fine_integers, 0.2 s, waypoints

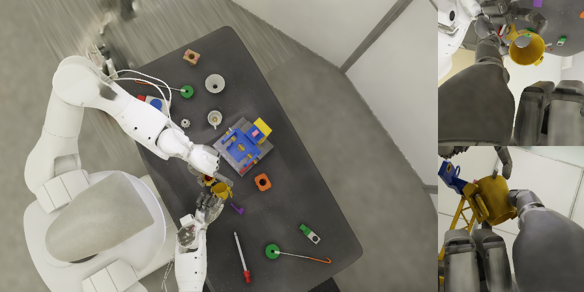R 391 -88 201, 51 38 77, -59 -50 63, 38, tips -50 -75 197, -48 -121 197, -23 -77 97, -4 -81 91, 15 -88 82. L 397 -38 249, 7 -50 -86, 82 -47 34, 89, tips -57 49 199, -57 154 197, -21 75 100, -1 76 94, 18 83 84. Camera 385 -87 1322, 8 14 -99, 87 -50 0
39073,-8763,20105,3974,7491,21514,3779,-5007,-7454,19678,-4765,-12141,19652,-2312,-7745,9671,-356,-8051,9077,1548,-8769,8196,39682,-3813,24928,23221,12387,-2465,8893,-5691,4917,19927,-5722,15400,19710,-2059,7541,10047,-102,7609,9423,1817,8282,8445

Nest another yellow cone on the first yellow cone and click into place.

39032,-8784,20061,4084,7480,21525,0,-5004,-7454,19678,-4746,-12087,19641,-2312,-7745,9670,-355,-8050,9077,1548,-8770,8195,39756,-4557,23946,23191,12361,-2459,9130,-5660,4996,19941,-5677,15295,19737,-2058,7541,10048,-101,7606,9426,1816,8282,8445
